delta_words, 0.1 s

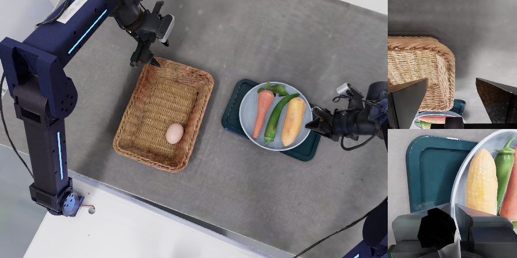R 307 742 191, -48 86 17, -81 -51 30, 6. L -91 683 378, 39 91 -14, 32 1 95, 60. Camera 776, -1 97 24, 100 1 0

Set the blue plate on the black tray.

R left 1 down 2 away 2 tipleft 1 close 6 L right 0 tipaway 0 open 1
